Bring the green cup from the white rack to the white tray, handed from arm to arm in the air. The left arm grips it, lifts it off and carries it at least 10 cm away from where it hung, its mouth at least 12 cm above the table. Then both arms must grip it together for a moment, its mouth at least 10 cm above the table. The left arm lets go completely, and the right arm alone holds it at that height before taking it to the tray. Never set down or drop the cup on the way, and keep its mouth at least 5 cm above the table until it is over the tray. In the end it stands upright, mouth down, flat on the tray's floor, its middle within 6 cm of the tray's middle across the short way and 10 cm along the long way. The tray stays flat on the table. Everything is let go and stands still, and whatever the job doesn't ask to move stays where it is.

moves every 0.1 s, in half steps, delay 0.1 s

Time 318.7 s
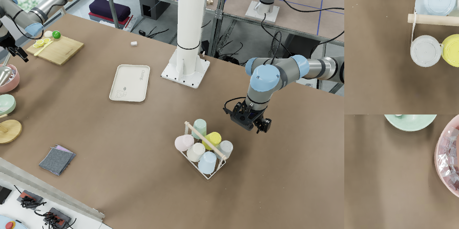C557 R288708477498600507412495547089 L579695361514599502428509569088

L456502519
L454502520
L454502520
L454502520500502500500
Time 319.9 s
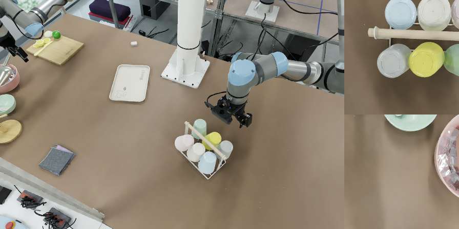C557 R288708477498600507412495547089 L562696368514599503431508571088

L457502518
L457502518
L457502518
L456502519
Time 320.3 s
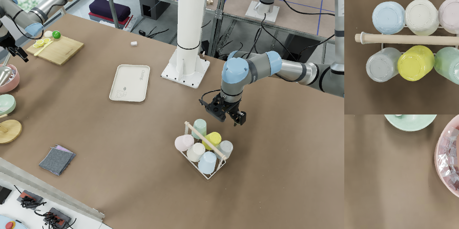C557 R288708477498600507412495547089 L558696370514599503431507572088

L454502520502502499500
L454502520
L454502520
L454502520
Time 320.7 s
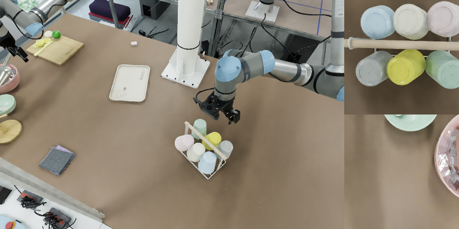C557 R288708477498600507412495547089 L552696372514599504432507573088

L458502520
L458502520
L460502519500502500500
L462502518
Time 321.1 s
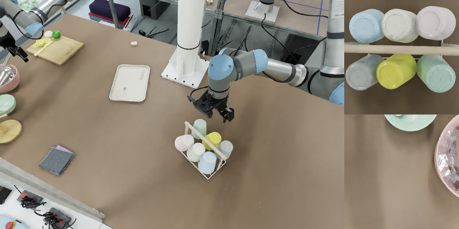C557 R288708477498600507412495547089 L547697375514599504432507573088

L464502517
L467502515
L471500513
L473500512
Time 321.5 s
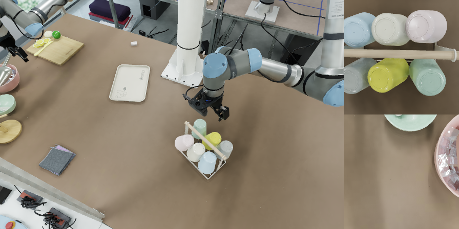C557 R288708477498600507412495547089 L543697377514599504433507574088

L474500511
L478500509
L480502508
L481502508
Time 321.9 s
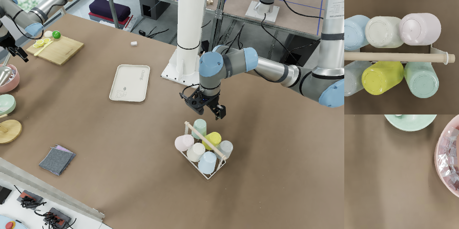C557 R288708477498600507412495547089 L540697378514599504433507574088

L485502506
L487500505
L487500505
L488500504
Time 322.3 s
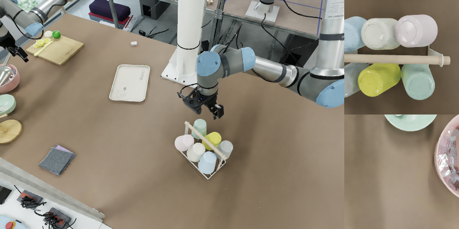C557 R288708477498600507412495547089 L539697379514599504433507574088

L488500504
L488500504
L489500506
L491500505
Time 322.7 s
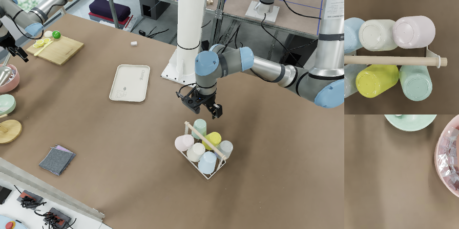C557 R288708477498600507412495547089 L537697379514599504433507574088

L491500505
L491502505
L490502503
L490502503
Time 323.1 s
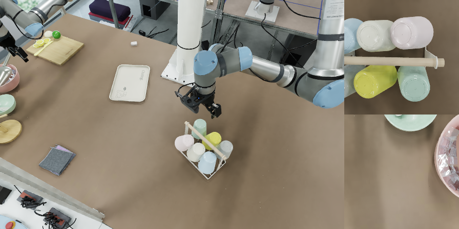C557 R288708477498600507412495547089 L536697380514599504433507574088

L490500503
L490500503
L493500504
L493500504
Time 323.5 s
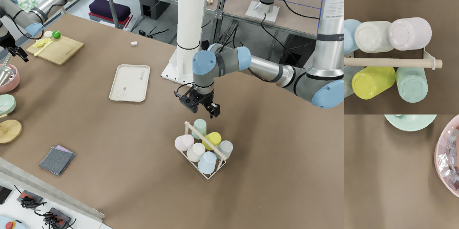C557 R288708477498600507412495547089 L535697380514599504433507574088

L495500503
L496500502
hold
hold
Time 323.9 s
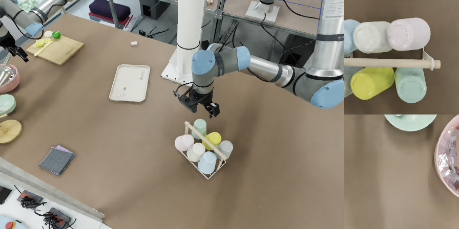C557 R288708477498600507412495547089 L535697380514599504433507574088

hold
L497512499
L497524499
L496532497
L496540497
L498544496500502500500
L498548496
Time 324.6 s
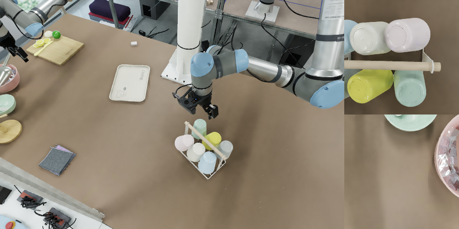C557 R288708477498600507412495547089 L534701380514599504433507574088

L498550496
L498550496
L498548496
L498548496
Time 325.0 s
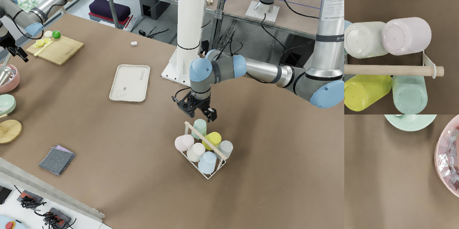C557 R288708477498600507412495547089 L534707380514599503433507574088

L501548497
L501546497
L503544496
L503540496
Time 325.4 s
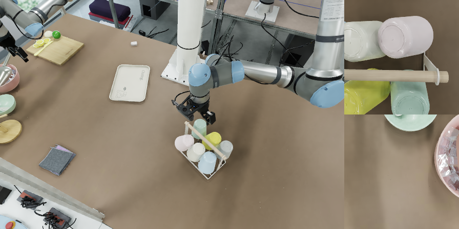C557 R288708477498600507412495547089 L534712380514599503433507574088

L503536496
L501534497
L501526497
L501524497
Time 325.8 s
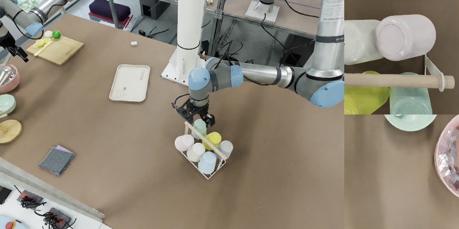C557 R288708477498600507412495547089 L533717379514599503433507574088

L501522497
L504520498
L504520498
L504518498
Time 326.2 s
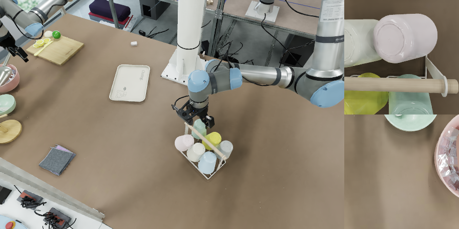C557 R288708477498600507412495547089 L534719379514599503433507574088

L502518499
L501516497
L501514497
L502512499
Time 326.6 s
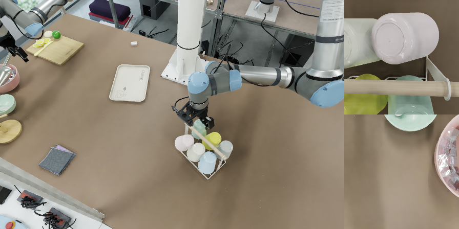C557 R288708477498600507412495547089 L533721379514599503433507574088

L502510499
L504510498
L504510498
L504510498
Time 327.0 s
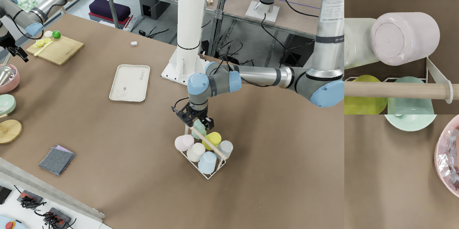C557 R288708477498600507412495547089 L534722379514599503433507574088

L502510499
L502510499
L502508499
L502508499
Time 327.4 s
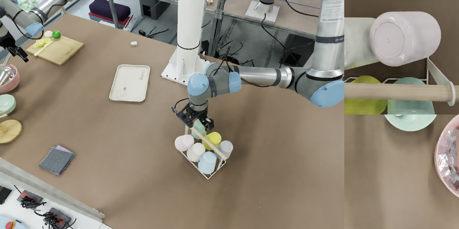C557 R288708477498600507412495547089 L534723379514599503433507574088

L502508499
L502510499
L502510499
L502510499
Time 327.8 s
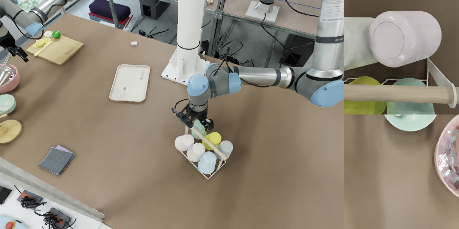C557 R288708477498600507412495547089 L534724379514599503433507574088

L502508499
L502504499
L504502498
hold
